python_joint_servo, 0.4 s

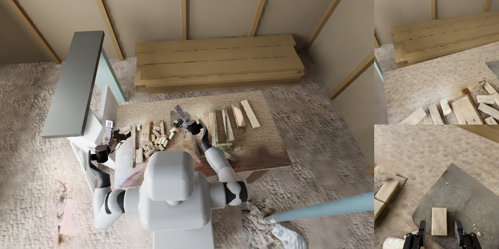R joints 30 8 -32 -72 16 48 7, 583 -21 46, 60 38 -71, 54 -84 0, 43. L joints 10 29 -18 -115 -15 53 -29, 466 327 168, 79 -23 -57, -28 -96 0, 71. Camera -127 -40 1279, 49 -3 -87, -8 -100 -1
right.servo_j([0.518, 0.138, -0.567, -1.256, 0.282, 0.839, 0.130])
right.gripper.move(0.043)
left.servo_j([0.170, 0.499, -0.313, -2.011, -0.264, 0.929, -0.506])
left.gripper.move(0.071)

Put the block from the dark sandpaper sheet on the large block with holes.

right.servo_j([0.572, 0.082, -0.584, -1.099, 0.274, 0.758, 0.126])
right.gripper.move(0.042)
